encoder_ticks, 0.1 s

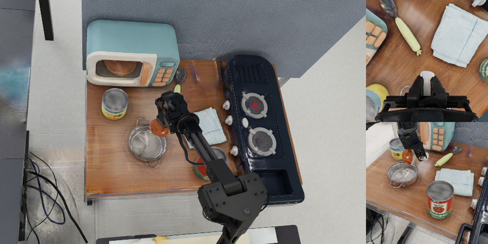R joints 13 16 13 -13 52 -112, 356 51 81, 20 -15 -97, -75 -66 -5, 16. Camera -11 243 892, 39 -25 -89, -7 -97 24
2198,2232,2198,1902,2634,774,16

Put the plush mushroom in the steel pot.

2283,2226,2261,1876,2618,846,0
